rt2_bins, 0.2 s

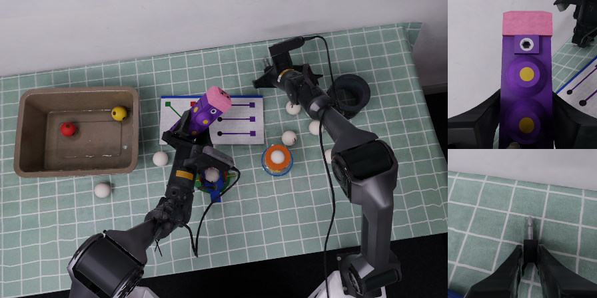R 552 -186 23, 56 12 -82, 21 -98 -1, 15. L 399 35 143, 93 -31 -17, -34 -66 -67, 49. Camera 123 6 1002, 22 -3 -97, -14 -99 0

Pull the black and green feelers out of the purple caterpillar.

0 129 128 128 128 128 128 255 128 128 128 128 128 128 158
